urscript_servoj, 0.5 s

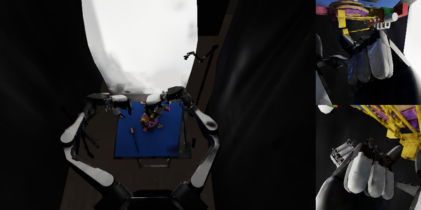R joints -7 -92 111 76 -68 -125, 428 9 157, -86 30 -40, -34 -94 3, 18, tips 47 96 65, 49 51 70, 27 75 4, 40 74 -11, 54 71 -26. L joints 15 -64 103 -85 61 118, 439 166 155, -73 -62 -29, 65 -76 0, 30, tips 29 -103 72, 28 -49 74, 13 -73 13, 26 -76 -3, 41 -77 -14. Camera -139 -24 1206, 53 0 -85, 0 -100 0
servoj([-0.1190, -1.6020, 1.9424, 1.3250, -1.1785, -2.1791]) # right
rq_move(208) # right
set_thumb([0.047, 0.096, 0.065]) # right
set_index([0.049, 0.051, 0.070]) # right
set_middle([0.027, 0.075, 0.004]) # right
set_ring([0.040, 0.074, -0.011]) # right
set_little([0.054, 0.071, -0.026]) # right
servoj([0.2696, -1.1170, 1.7924, -1.4886, 1.0693, 2.0596]) # left
rq_move(174) # left
set_thumb([0.029, -0.103, 0.072]) # left
set_index([0.028, -0.049, 0.074]) # left
set_middle([0.013, -0.073, 0.013]) # left
set_ring([0.026, -0.076, -0.003]) # left
set_little([0.041, -0.077, -0.014]) # left

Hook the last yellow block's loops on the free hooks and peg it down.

servoj([-0.1508, -1.5861, 1.9183, 1.3594, -1.1461, -2.2056]) # right
rq_move(255) # right
rq_move(161) # left
set_thumb([0.030, -0.102, 0.072]) # left
set_index([0.028, -0.050, 0.074]) # left
